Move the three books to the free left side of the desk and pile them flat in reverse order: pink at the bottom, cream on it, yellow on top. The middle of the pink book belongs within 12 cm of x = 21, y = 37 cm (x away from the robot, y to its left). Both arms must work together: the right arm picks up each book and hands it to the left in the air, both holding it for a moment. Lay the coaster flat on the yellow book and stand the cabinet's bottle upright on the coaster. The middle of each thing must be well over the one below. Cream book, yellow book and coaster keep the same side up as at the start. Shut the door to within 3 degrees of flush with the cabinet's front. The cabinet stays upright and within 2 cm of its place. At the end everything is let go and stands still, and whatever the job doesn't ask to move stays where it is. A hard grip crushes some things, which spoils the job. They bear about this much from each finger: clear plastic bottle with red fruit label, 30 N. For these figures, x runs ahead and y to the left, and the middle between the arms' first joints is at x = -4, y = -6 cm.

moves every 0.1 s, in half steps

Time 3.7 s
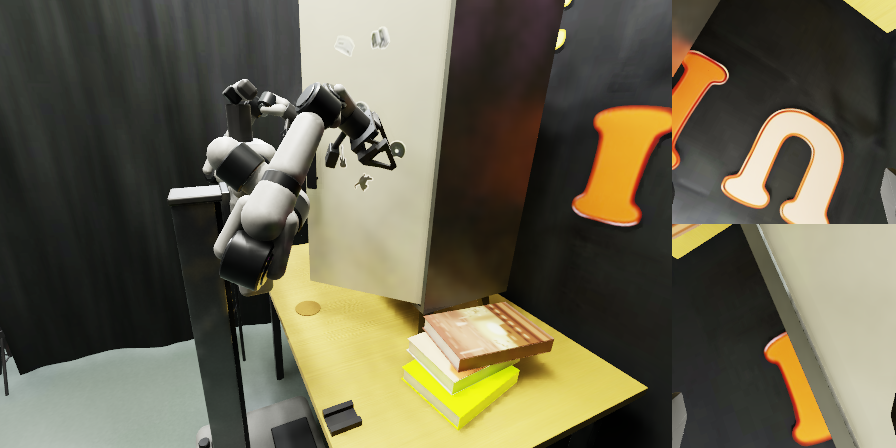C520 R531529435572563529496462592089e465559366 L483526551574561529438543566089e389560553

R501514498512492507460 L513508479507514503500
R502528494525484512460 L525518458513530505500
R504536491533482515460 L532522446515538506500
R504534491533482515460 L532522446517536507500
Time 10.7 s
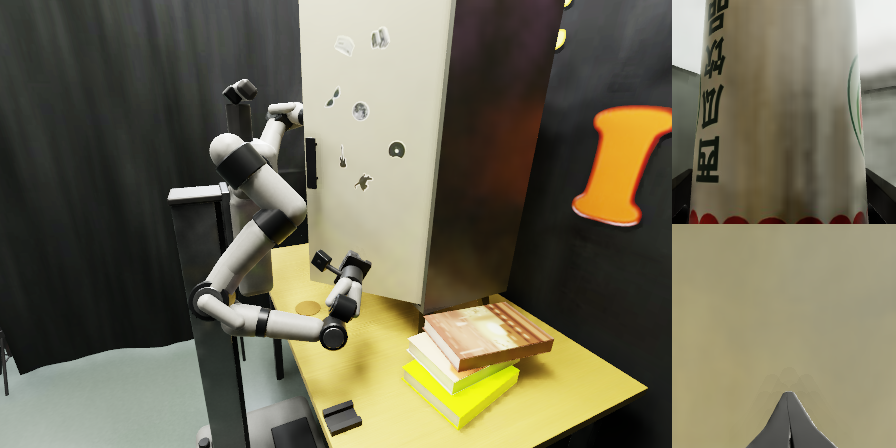C520 R514600460515486598540410481000e430604407 L549558491575564483522500598067e449512558

L500500500500500500492
L500500500500500500492
L499500502500500500492
L500500500500500500492
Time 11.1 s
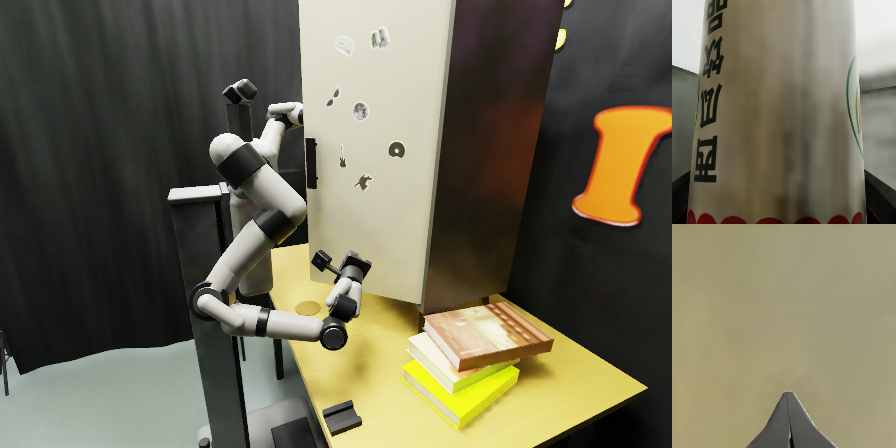C520 R514600460515486598540410481000e430604407 L549558491575564483522500598064e449512558

L500500500500500500506
hold
hold
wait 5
L498484499
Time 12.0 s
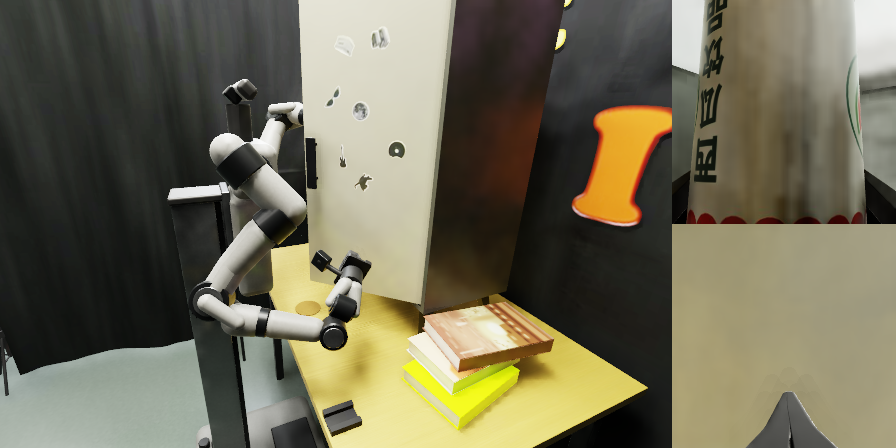C520 R514600460515486598540410481000e430604407 L549557492575564483522500598064e449512559

L496468500
L468466504
L444470512
L431488515
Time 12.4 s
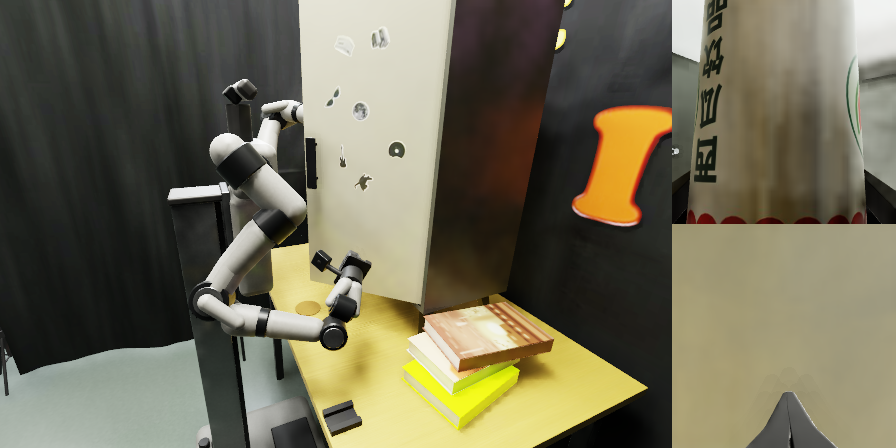C520 R514600460515486598540410481000e430604407 L542552493575564483522499597064e443512561

L440494515
L452492513
L473492508
L476494506
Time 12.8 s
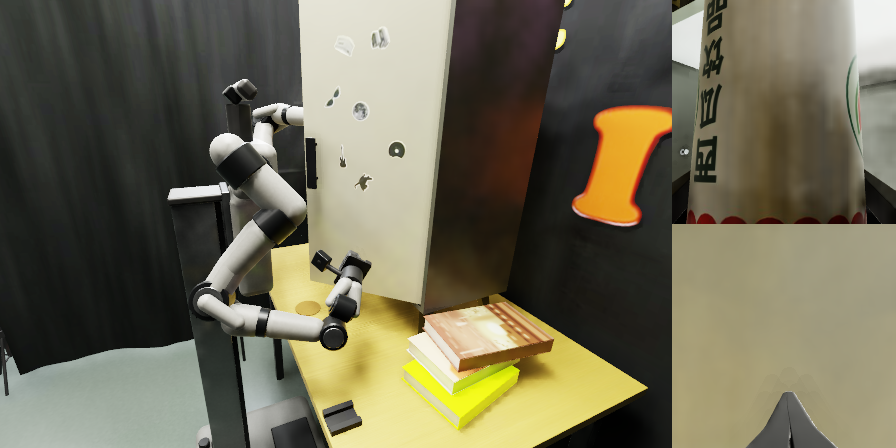C520 R514600460515486598540410481000e430604407 L534552496575564483522500598064e435516564

L473496504
L473496504e479528509
L481496505e486528507
L483504504
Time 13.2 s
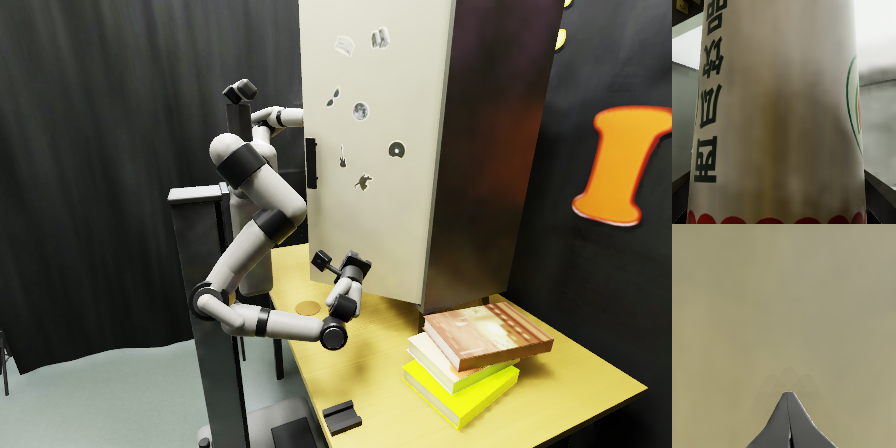C520 R514600460515486598540410481000e430604407 L529551496575564483523498597064e431519565

L485502505
L484498502
L482500501
L486500503
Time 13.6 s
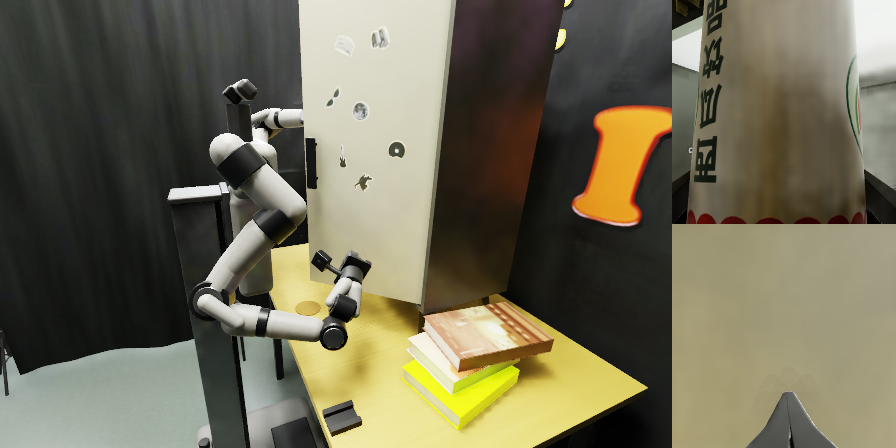C520 R514600460515486598540410481000e430604407 L527551497575563484522499598064e429521566

L491500501
L494500498
L497500497
hold
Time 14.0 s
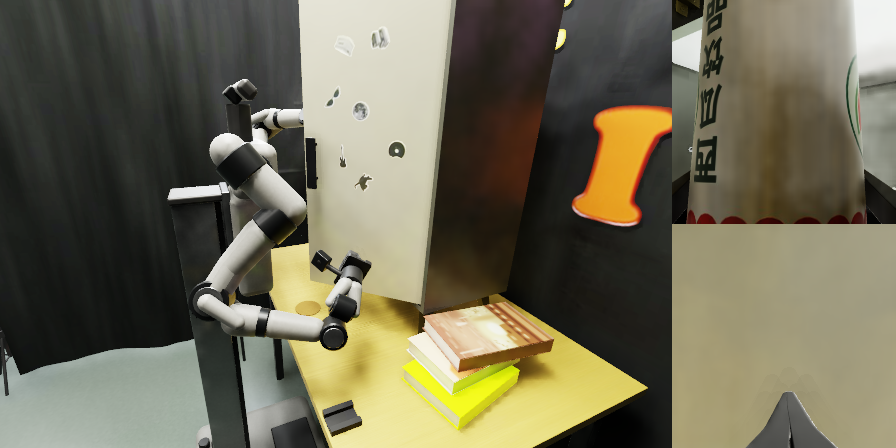C520 R514600460515486598540410481000e430604407 L526551497575563484522499598064e428521566

hold
hold
hold
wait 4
L485496526500496500500
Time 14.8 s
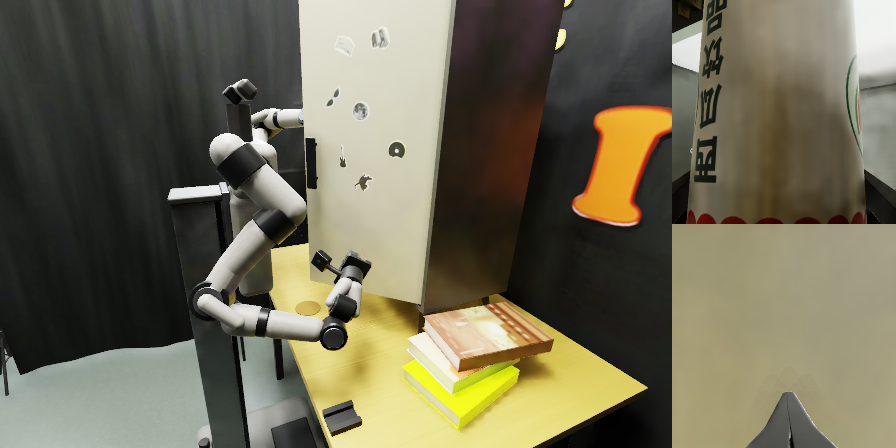C520 R514600460515486598540410481000e430604407 L525551498575564484521500598064e427522566

L472490553500490500500
L468484569500486500500
L482488545499492497500
R506500517 L481488542499492497500
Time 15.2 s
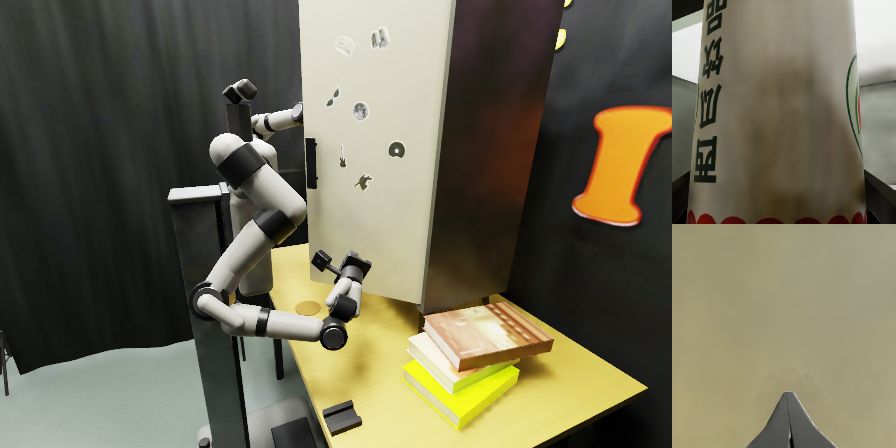C520 R514601461515486598540410481000e431604408 L520549508576564489515500599064e418529567

R513498533 L474488554500490500500
R520494541501500503500 L468484569500488500500
R518494525 L480488544498492499500
R514500523501502509500 L482486545499492497500
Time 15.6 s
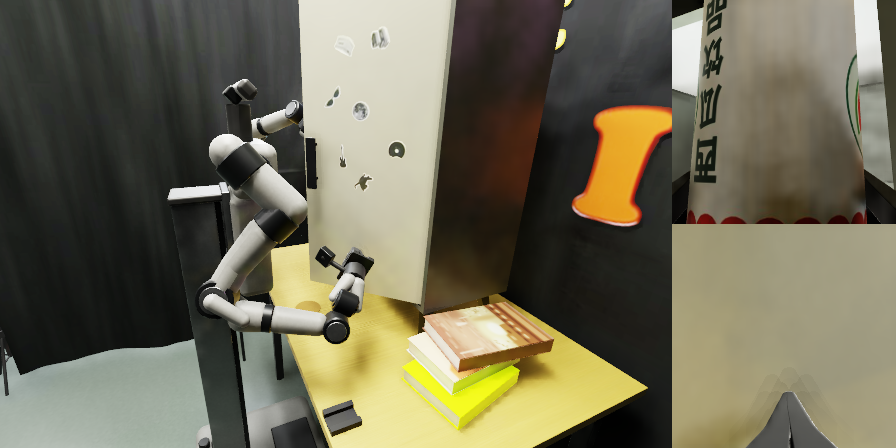C520 R517600466516485598541411479000e431606413 L515548518576565494509499600064e410535566

R517508528502506516500 L475484557499490497500
R518508535505508519500 L469482572499486497500
R512506524503504514500 L481486548498490499500
R509506516502504516500 L479488546498490499500
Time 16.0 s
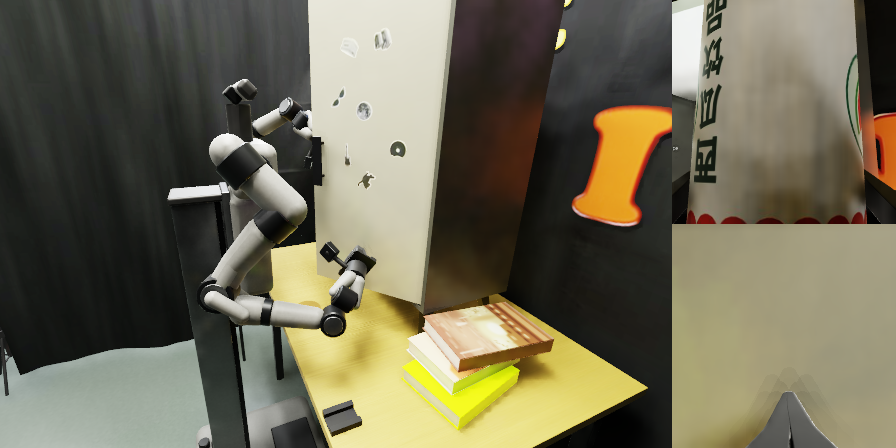C520 R520601471522484596550417475000e429606419 L510546528577564499503498600064e404541565

R510510517503506520500 L473488556498490499500
R511512522504508523500 L468484569496486499500
R507508514503506514500 L481488548498490499500
R510506513505504515500 L479494546498492499500
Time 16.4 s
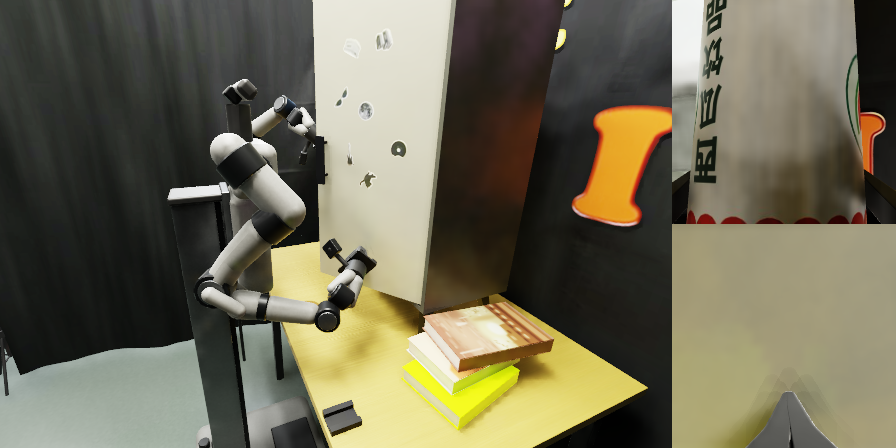C520 R522603474528484595558424470000e426606424 L504544538577564504496499600064e400546563

R513510516505506519500 L472496558500490500500
R513512520506508524500e482494538 L468494573499486497500
R508506512505506515500 L482494551499490497500
R503502503e497498497 L494498521e498508499
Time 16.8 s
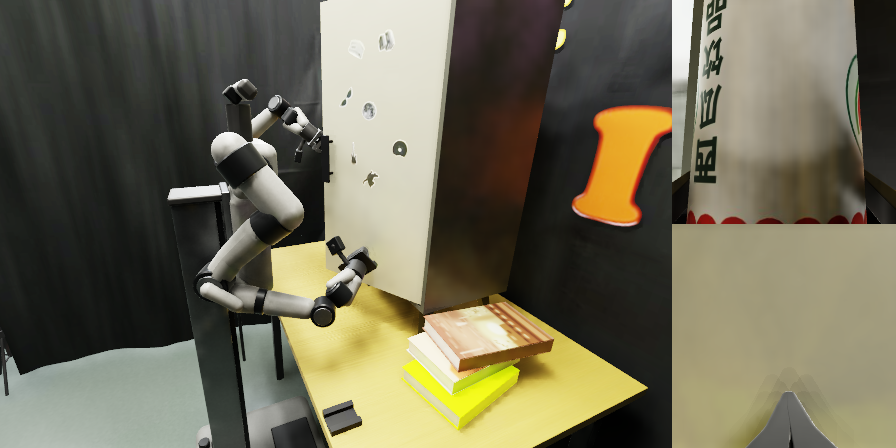C520 R523604477534484593565432465000e424605429 L500543548577564508490500599064e397550561

R508506507503502510500 L487508532500494500500
R507506509501502509500e496498488 L488506530500494500500e493514495
R507506514504504512500 L484512545500490500500
R505504509503502510500e496498488 L489510532500494500500e492514493
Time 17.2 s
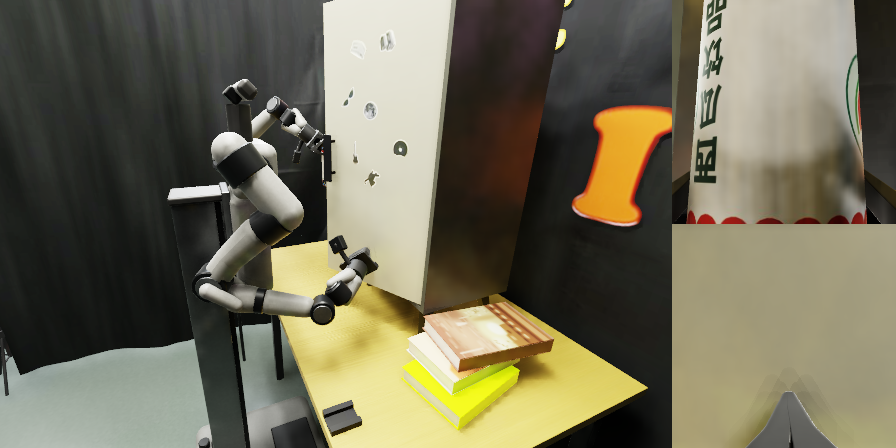C520 R525605479537484591568437462000e423605428 L497545554576564512486499599064e396553560

R506508511505504515500 L481512546500490500500
R505506509503502510500 L487510533498494499500
R507506514506504513500 L484524545498490499500
R508504507503504510500e498500488 L491520529499494502500e492518493
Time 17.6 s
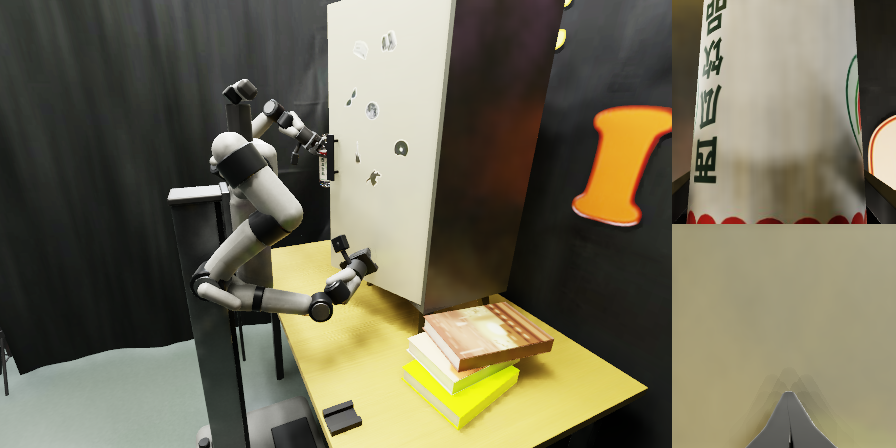C520 R526606481541484590571444458000e422604428 L494547561576563516480499598064e393557558

R511508511505504515500e498498488 L485528537499492502500
R512510513506504517500 L481536546500490500500
R510506513506504513500 L484528539498492499500
R511506511506506513500 L487532533498492499500
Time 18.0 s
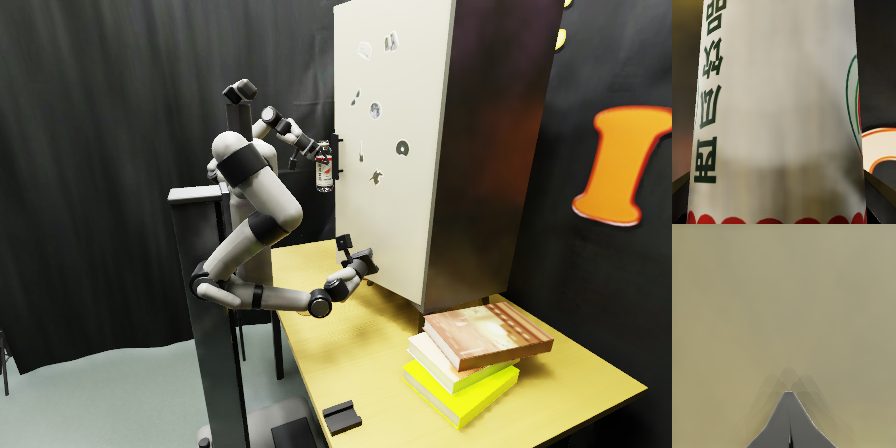C520 R528608483545485588575453454000e421604428 L491553569574564520475499597064e391563555

R510504506504504510500e503500477 L494520521e494516489
R511506511506504513500e504502474 L488534530498492499500
R512510513507504516500 L485546542500490500500
R510502513506504511500 L488538534498492499500
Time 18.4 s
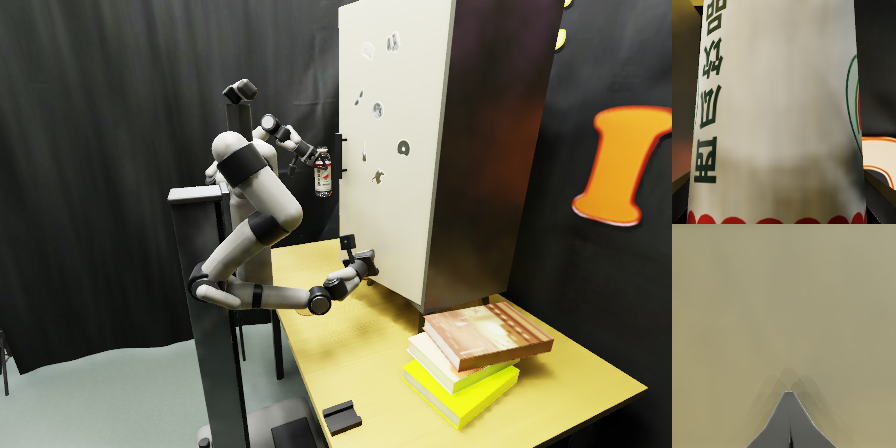C520 R530609485550485586577462449000e421604426 L489561575573564524469500595064e390568552

R513504512508504512500 L488534530498494499500
R510506506505504509500e509502471 L494520521e494510489
R511504509508506512500e511502468 L489534528499492502500e485512483
R512510513509504516500 L485544542500490500500
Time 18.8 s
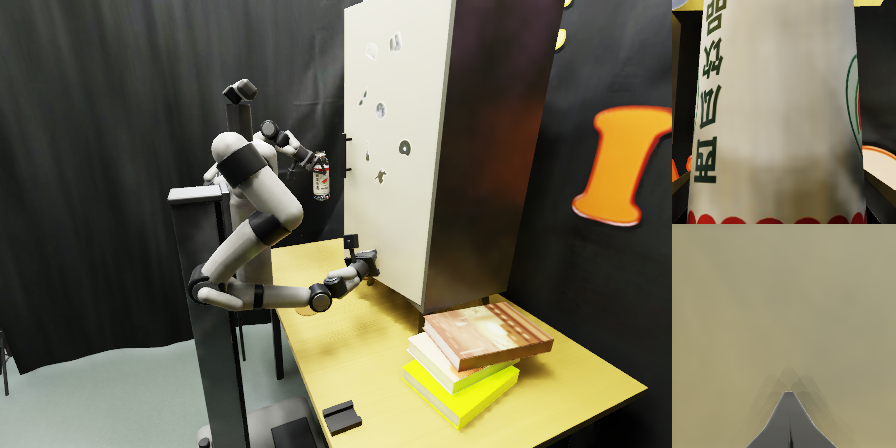C520 R532610486554485583577470444000e422604424 L487566581572564528465498594064e389572549

R510506513507502514500 L490536530500494500500
R513508510507504514500 L488542530497492501500
R518508509511508515500e516504483 L488548540500490500500
R521510513514508519500e520506478 L485560548498488499500e474504479
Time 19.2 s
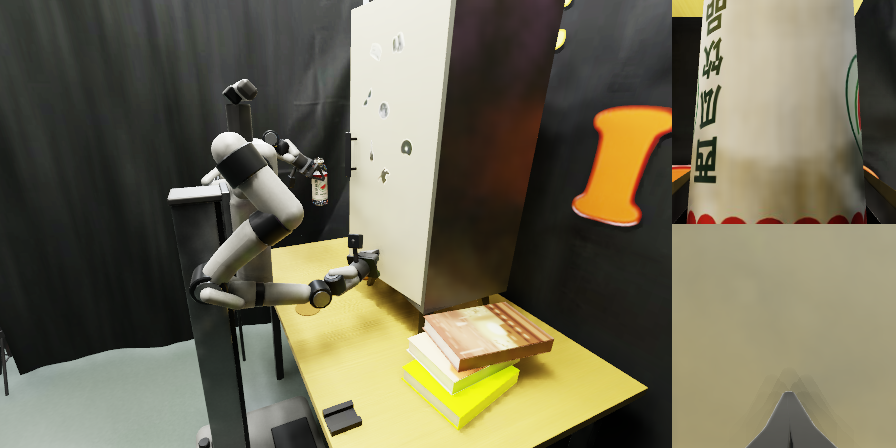C520 R535612488560485579577483438000e423604424 L484574588571563533459498591064e387575545

R511510509506502511500 L489542528497492501500e480500485
R511508511508502512500 L495544528497494503500
R517510511511506515500e518504488 L503550542500492500500
R521510513514508519500e524506484 L499562551500488500500
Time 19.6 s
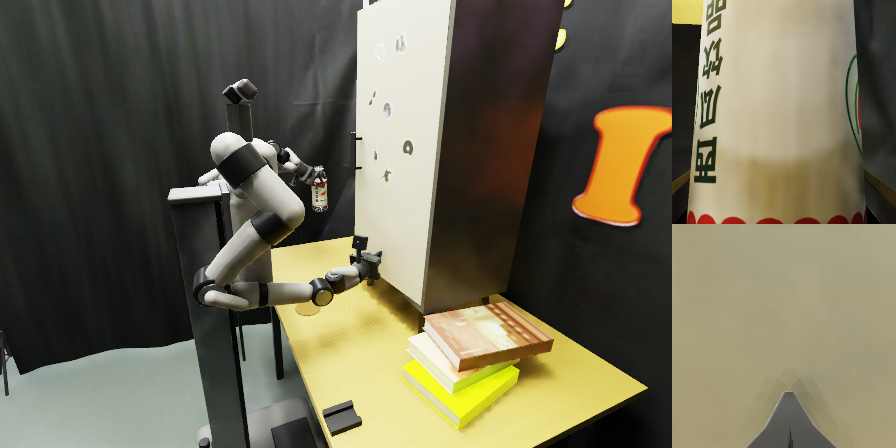C520 R538613490565485575575495434000e425605423 L484583596569563536454499589064e384576543

R516506509506504511500 L497542529499492502500e508518497
R511506509505502509500 L507538531499494502500e517518505
R513506510509502510500e523506486 L520538542501490498500
R519506512510504513500e528506483 L523552546500490500500
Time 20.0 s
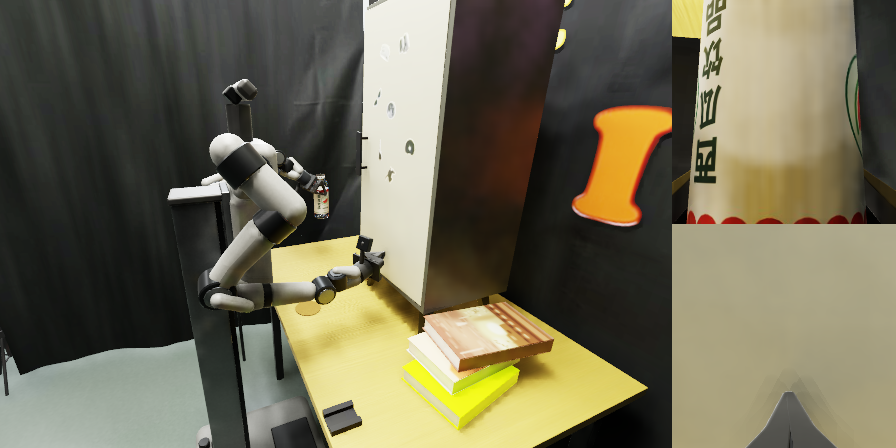C520 R540614491568485572573503432000e428606421 L486592601567564538450501586064e386578544

R513502510504502506500 L512532535502492501500
R506502507 L518528531502492501500
R502502505e519502475 L529538540502490501500e527506519
R502502505e524502467 L534552544501490503500e533504526
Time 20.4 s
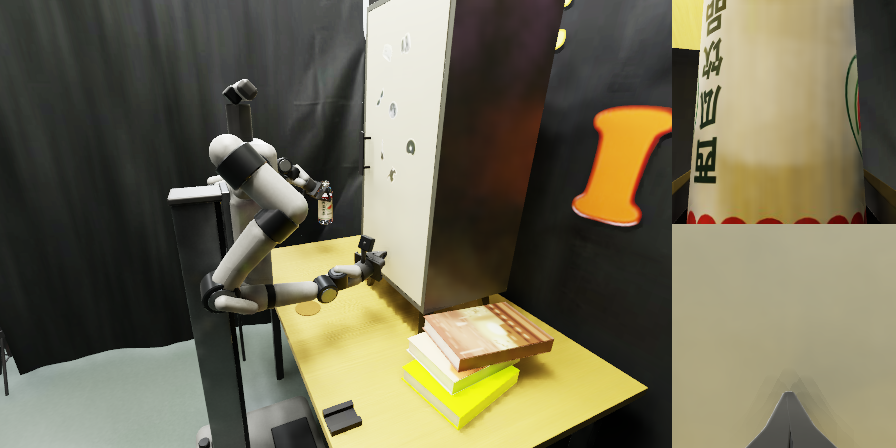C520 R542615491569485570572507431000e431606419 L491603608563565542444501583064e389578547

R503500503 L523524533504494500500
R494512487503500510500 L523522535504494500500
R488520471507504520500 L534538539502492501500
R482528460507506525500e485486457 L537552543501490503500
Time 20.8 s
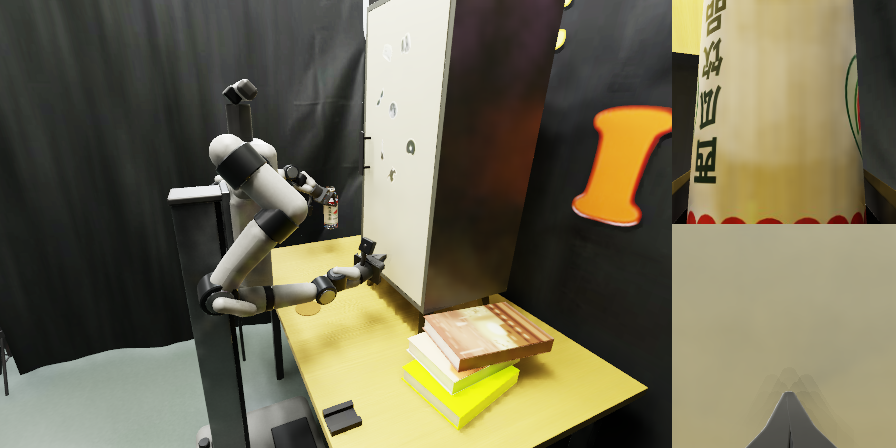C520 R541617488572488568569515430000e430606415 L497610614561565546439502579064e394577552

R486522475505504515500e505490450 L521524532504494501500
R485522479503502514500 L525518534506494500500
R487518469508504518500 L533534541504490500500
R482524460508506523500e489482457 L537550543501490503500
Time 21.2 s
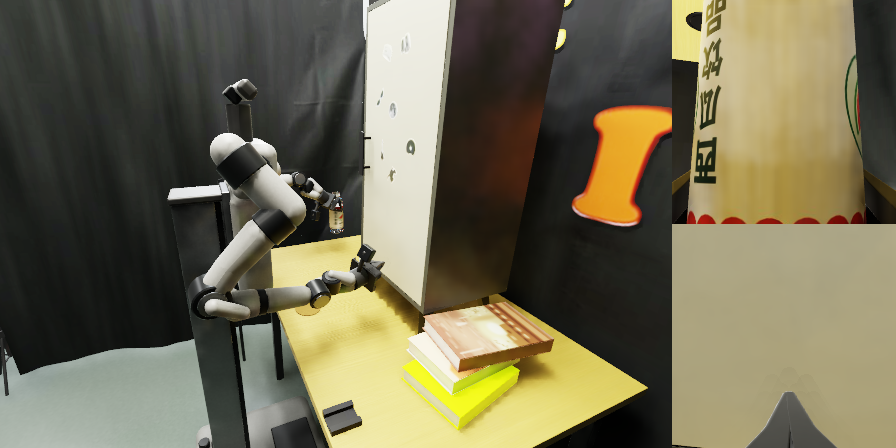C520 R538620481576493565564527428000e428603408 L503619620559565549435502576064e400574557

R484522476505502515500e510486448 L523522535504494501500
R485518479503500514500 L526510538506494500500
R487516467509504516500 L533526546506490500500
R482522460509508521500e496478455 L535544546504490501500
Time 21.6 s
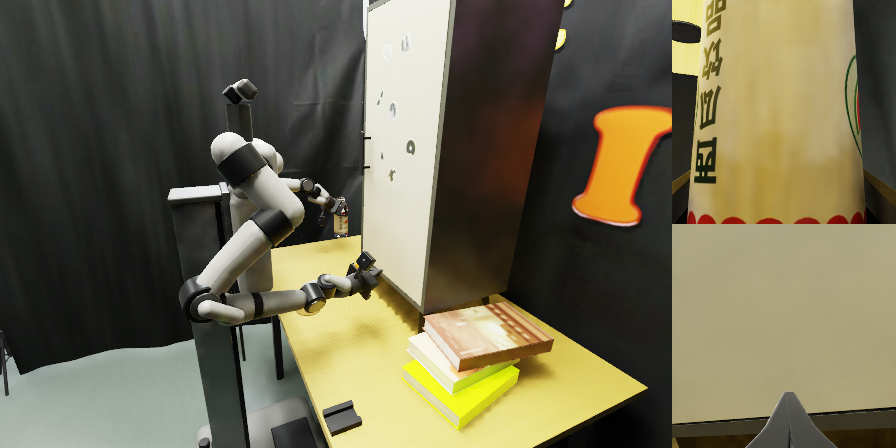C520 R536624475579499561557538427000e427600401 L508627626555565553431500572064e408572561

R483524478504504517500e516482448 L524518536504494500500
R480522470506502517500 L530514532503496497500
R477526454513506527500 L536530534503496497500
R481522467507504520500e505476455 L524528520
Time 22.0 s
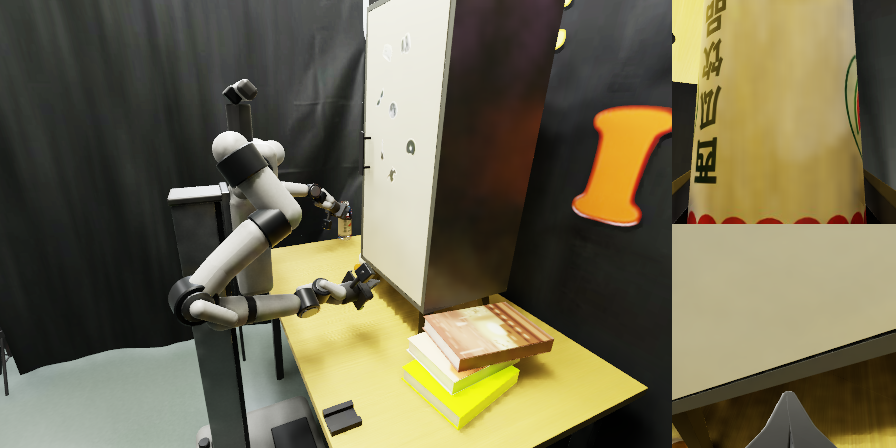C520 R532629467582507557546550427000e427596393 L513633633552564556427499568064e418573562

R480530470511504522500e518474449 L519522507
R488526454516508524500 L516526509
R495532442519510527540 L516530513
R495536448522508526540e548464440 L514536508
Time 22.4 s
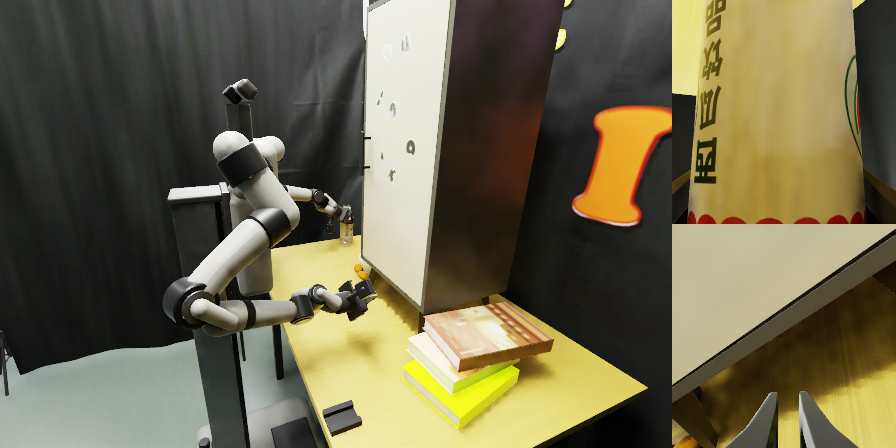C520 R530635457584515553531568433019e431591383 L515639635552564556427500568064e424575561

R514532450524510520540e546476456 L512520503500500500526
R525530454526510517531 L506504500500500500526
R539520462532510513517 L501504498500502500517e503484510
R545518464532512511507e535502493 L499506497e500480511
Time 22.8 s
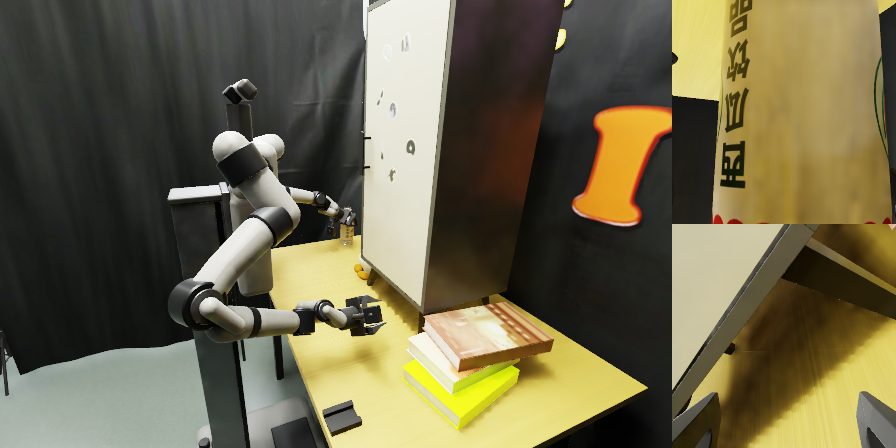C520 R535642447586516548514583446059e437588379 L518641634554564555428501569089e425574561

R548518466533512509500e539504494 L480484485
R550516466532510506500 L461460478
R543520463533510509500 L454464460
R536520463534510512500 L445484454500500506500
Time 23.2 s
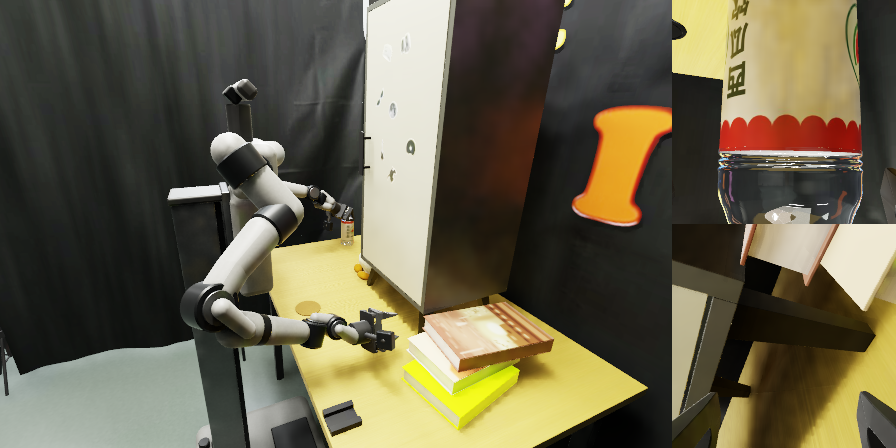C520 R544647439589513543503594466059e441590379 L512631630554562557427502568089e415569564

R521508480521506506500 L459504468499500508500
R510508480517504505500e518492488 L466502471498502506500
R503514475520502508500e517486483 L470488473e460486497
R502516473518502509500 L469490470e460492492
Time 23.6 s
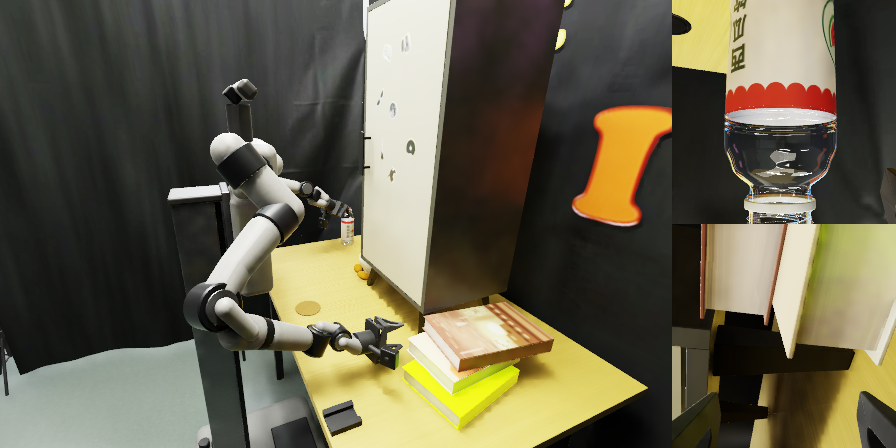C520 R546650433591513540496598480059e443589378 L507625626554561557427501568089e406565564

R502506486511500504500 L476512475498500506500
R496508490511500504500 L482528480495500507500
R494510487511500504500 L492522488496500505500
R495510485511500504500 L499512493
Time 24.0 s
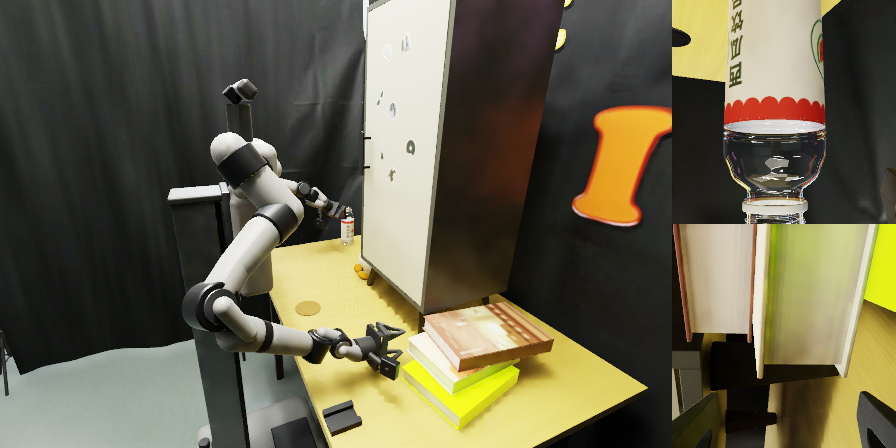C520 R546652430591513540491599487059e443589377 L504627624553563557427500568089e403566563

R496506490509498504500 L500508496
R497504490507498503500 L500508494
R497504490507500503500 L500506496
R497506490509500504500e480510511 L499504497
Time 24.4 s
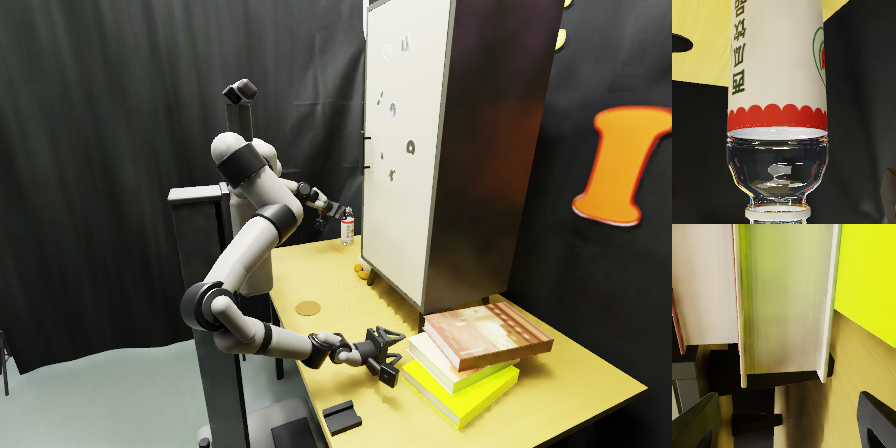C520 R545654427591514540489599492059e442588377 L504628623552564556427499568089e403565563

R497504490507500503500e476512516
R498504495
R497502503
R499500504
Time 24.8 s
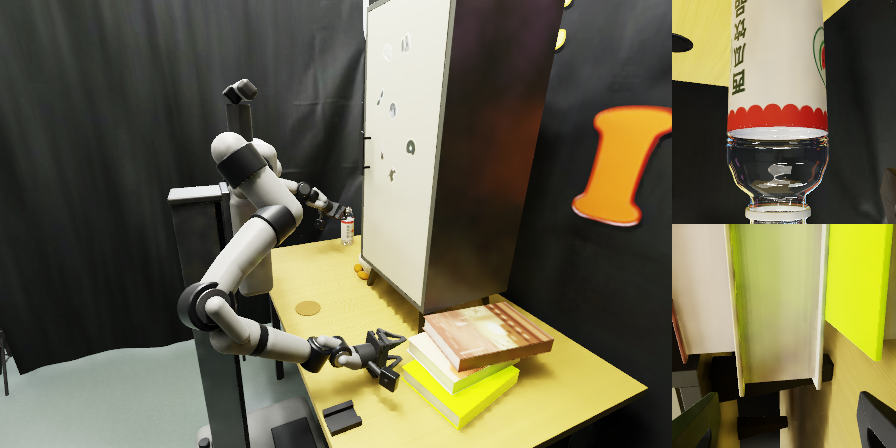C520 R545654426591513539488599494059e440590379 L504628623552564556427499568089e403565563

R498500506
R498500506
R499500504
hold
hold
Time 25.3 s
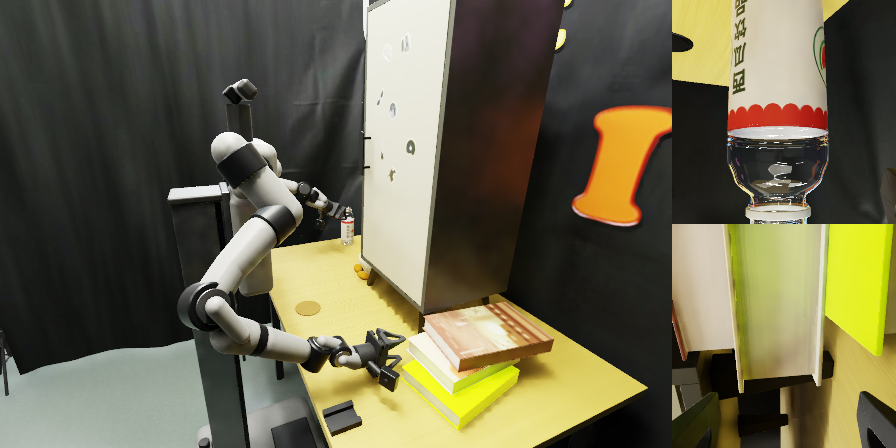C520 R545654426591513540488599495059e440590379 L504628623552564556427499568089e403565563

hold
R520500497500506500500
R540498492500516500500
R553494497501518498500
R552490504501516498500e509536542
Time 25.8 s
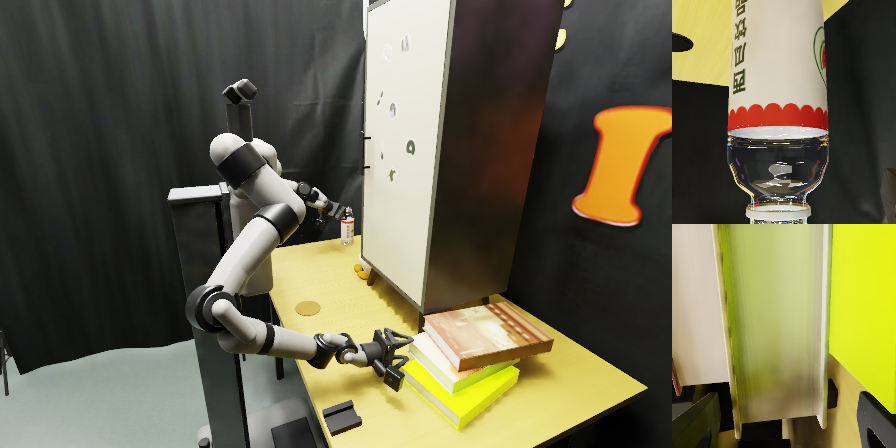C520 R551655426593514533486599496059e442593383 L504628623552564556427499568089e403565563

R549494507498516499500e507536546
R546494508501518498500
R533494505501510498460
R515494500501504498460
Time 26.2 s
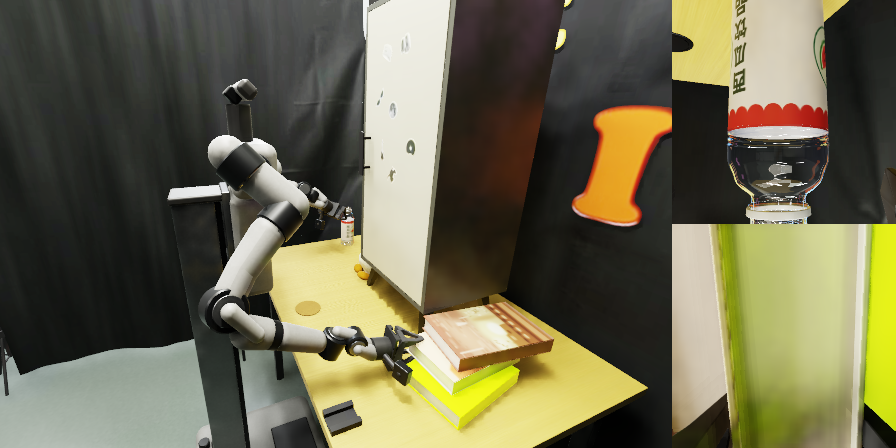C520 R558654428596514526486599497045e443598389 L504628623552564556427499568089e403565563

R504500495500502500460
R502500494500502500460
R501500496500502500460
R501500496500502500460
R501500496
R502500494
R494500500499510497490
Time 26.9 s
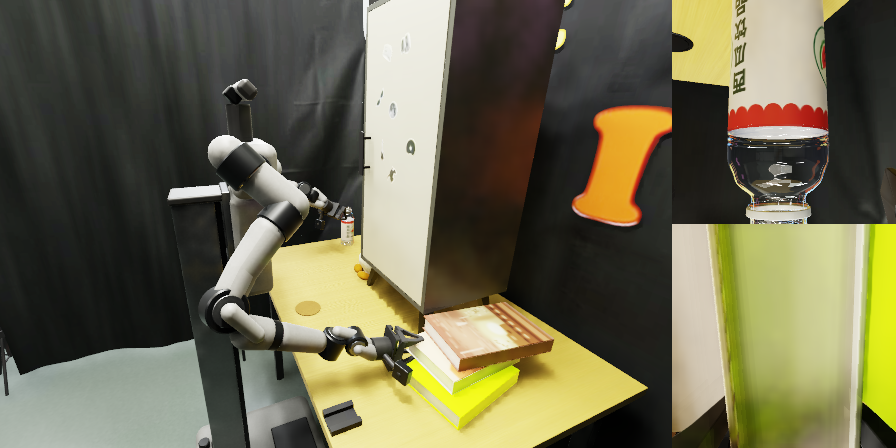C520 R558654428596514525487599496044e443598390 L504628623552564556427499568089e403565563

R485500505500518496490
R481496510502522494490
R473502513503522497490
R466508514503520497490
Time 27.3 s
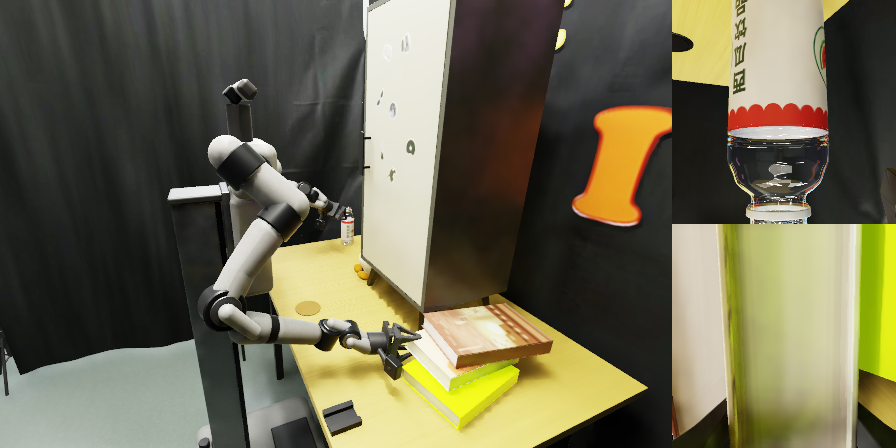C520 R557653428599509512491600497041e440601395 L504628623552564556427499568089e403565563

R466510514503520497490
R475508509503512499525
R486506503504504501525
R491504501501500503522
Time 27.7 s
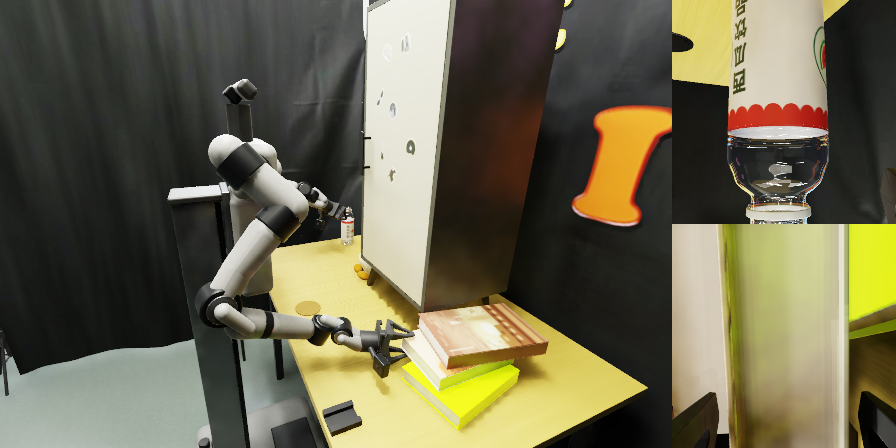C520 R552654430600509503491600499062e436603400 L504628623552564556427499568089e403565563

R499498504500500500505
R500496504
R500496504
R499498504
R491496507506484502500
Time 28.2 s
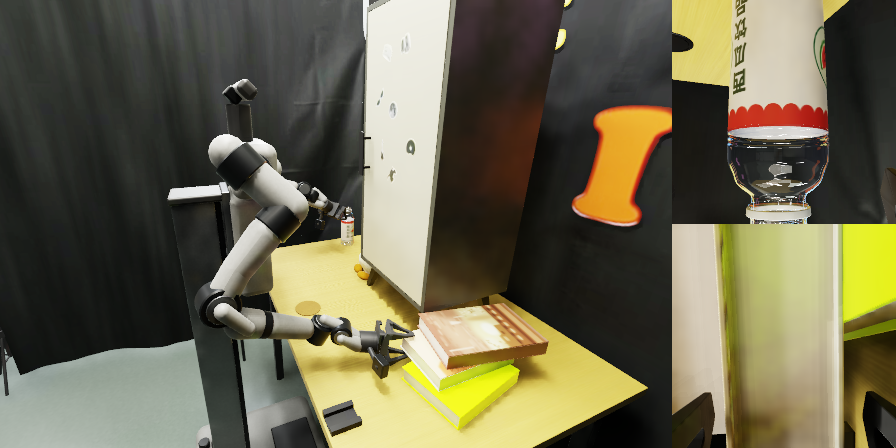C520 R552654431599509505491600500064e436602399 L504628623552564556427499568089e403565563

R481496510509470506500
R473502502507464509500
R468506504506462511500
R469500507508462512521
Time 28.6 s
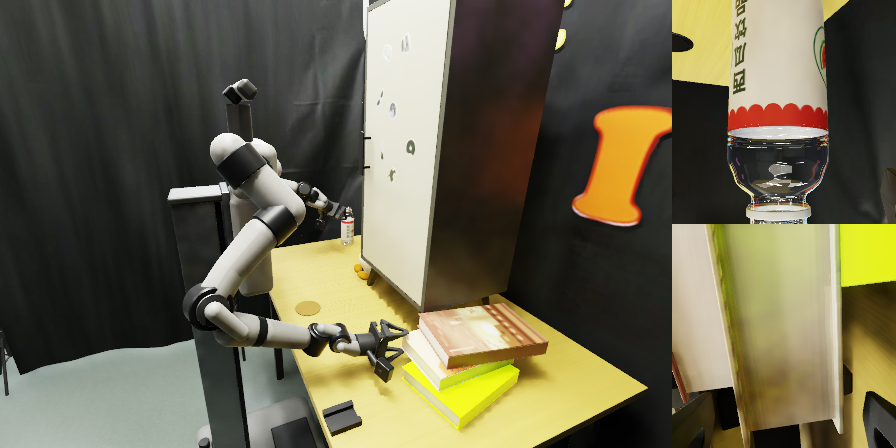C520 R548654432595513528485599504069e436596388 L504628623552564556427499568089e403565563

R471494501506462511521
R479470483502464512512
R486450466497466514500e476472475
R500446451493478508500e457504521
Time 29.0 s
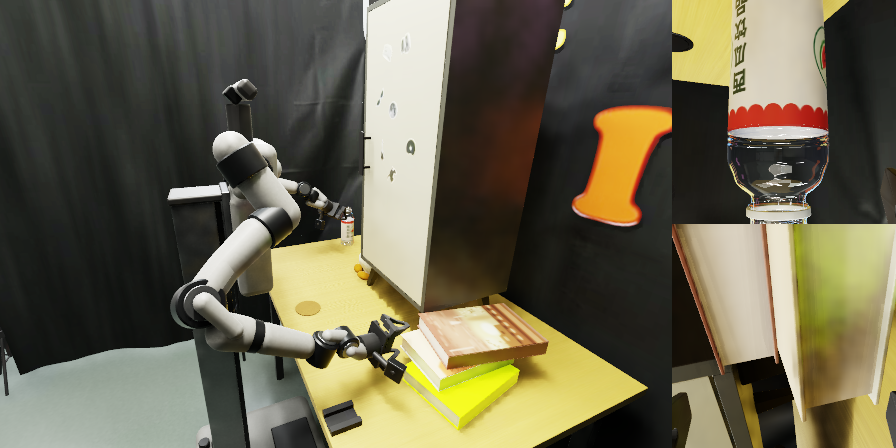C520 R546645426584520550478597499085e435589380 L504628623552564556427499568089e403565563

R509452439496494500500
R514468439494504498500
R521474444493506495500e493514523
R520480456495504496500e496522531
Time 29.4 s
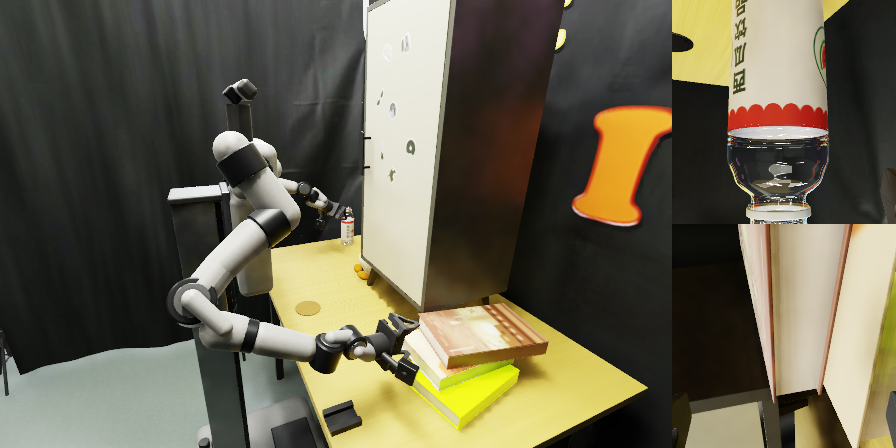C520 R549638415585520548480598495085e431592384 L504628623552564556427499568089e403565563

R512488475
R513488479499504497500
R511488478497502497500e501520529
R512488475497502497500e502526538
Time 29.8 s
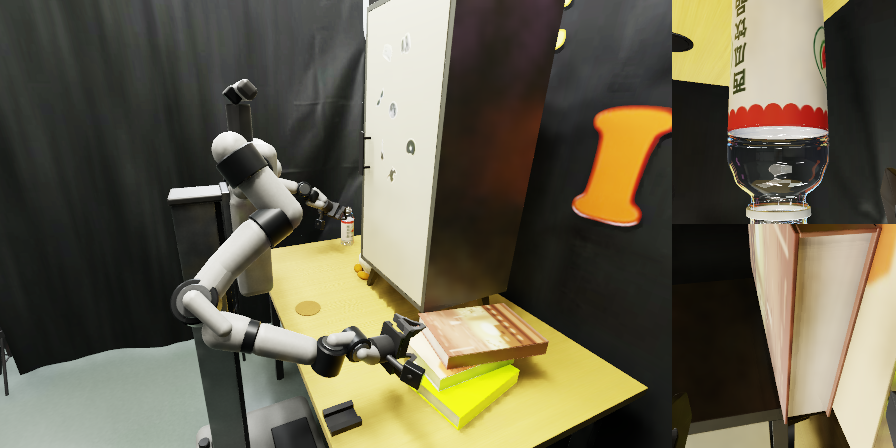C520 R552635410587519546482598494085e431595389 L504628623552564556427499568089e403565563

R512488481
R509492484499502497500
R506492485e505518530
R507492488499502497500e506524539
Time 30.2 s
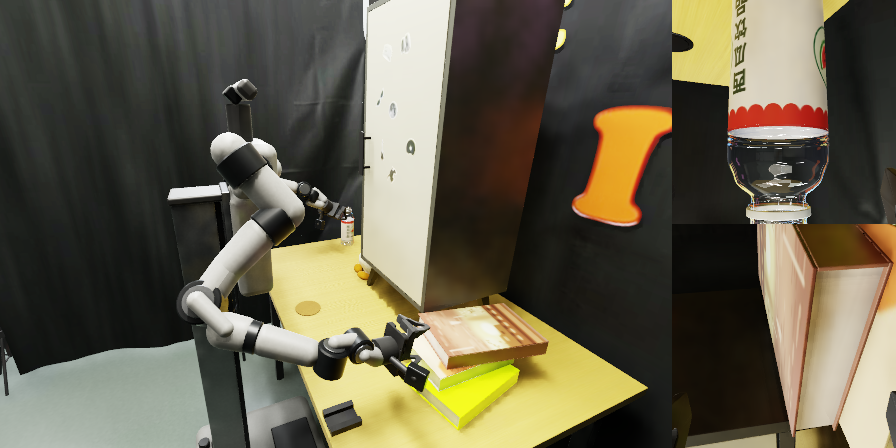C520 R553634407588517545484598493085e432598393 L504628623552564556427499568089e403565563

R510492487
R507492488
R504496491e509518532
Re508518533
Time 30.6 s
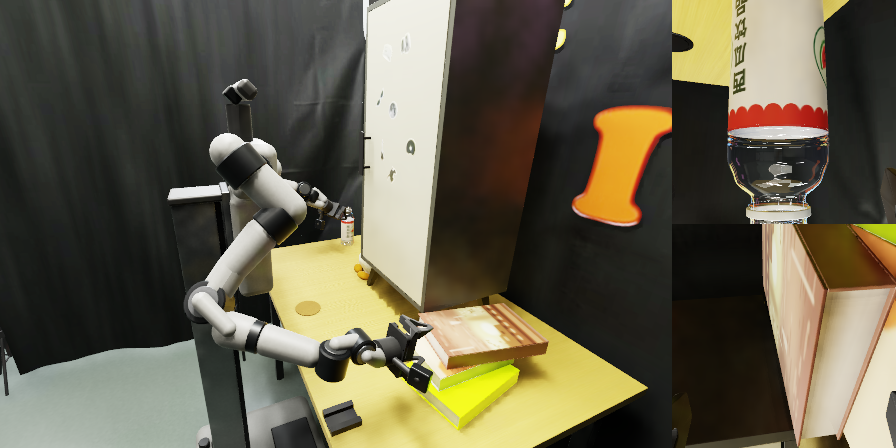C520 R554632405588517544485599493085e433600397 L504628623552564556427499568089e403565563

hold
hold
hold
R522502509497496501500 L503474497488492504500
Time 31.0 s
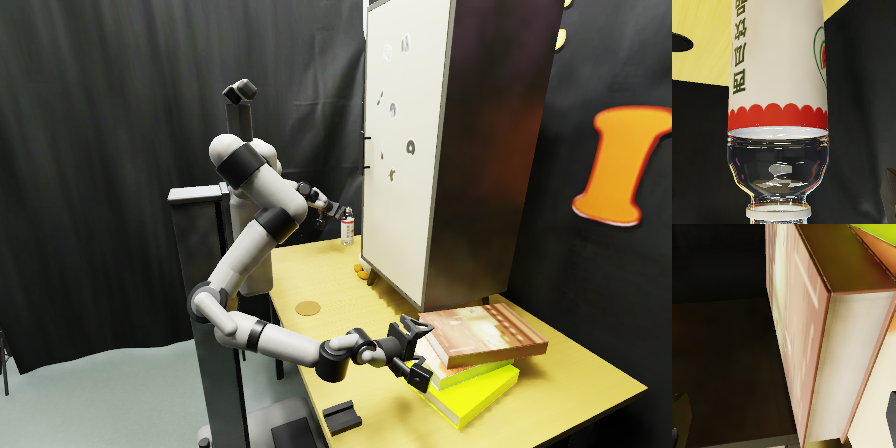C520 R555633405588517544484599493085e435602400 L504628622551566556426500567089e403564564

R548504515498494499500 L506448496475486509500
R556496516499494497500e559516509 L513424499473484508500
R549492507e552514515 L516418502473484508500
R535494499 L509428499472484510500
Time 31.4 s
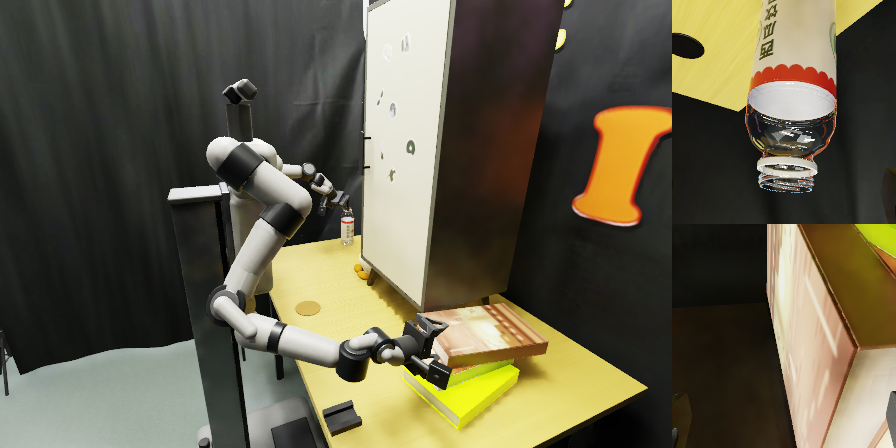C520 R564632407587517546486599492085e444604400 L506616620540580545419509557089e407559567

R526498495 L507428505474482511500
R520502497 L508430501472484510500
R520500497 L508426501473484508500
R528496494e535502503 L509420504473482508500
